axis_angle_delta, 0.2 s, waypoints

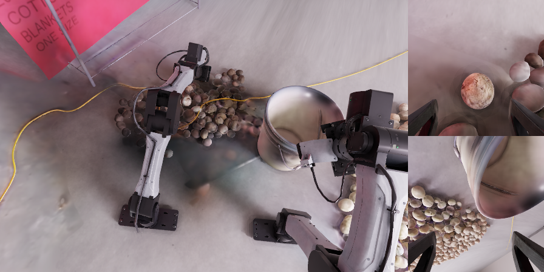R 173 -285 328, 44 -28 -86, 89 29 36, 78. L 650 123 76, 69 -12 -72, -16 -99 2, 70. Camera -124 42 848, 49 3 -87, 10 -100 2

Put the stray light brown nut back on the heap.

right gripper: 7.9
left position: 0.3 -0.3 -1.3; rotation: 0.16 0.99 0.00 0.9; gripper: 6.8
